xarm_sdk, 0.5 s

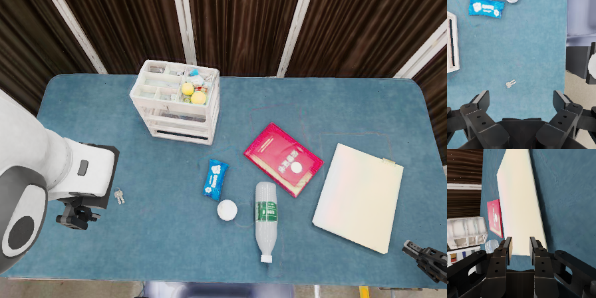R 304 -508 79, 60 64 -48, -33 -34 -88, 24. L 335 249 331, 2 0 -100, -100 0 -2, 85. Camera 237 -5 864, 37 3 -93, 9 -100 0
right.set_servo_cartesian([303.6, -507.6, 78.7, -118.4, 0.4, -43.4])
right.set_gripper_position(239)
left.set_servo_cartesian([335.4, 249.2, 331.0, -178.7, -0.1, -89.9])
left.set_gripper_position(849)

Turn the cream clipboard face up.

right.set_servo_cartesian([302.5, -508.6, 60.4, -118.5, 0.3, -42.8])
right.set_gripper_position(242)
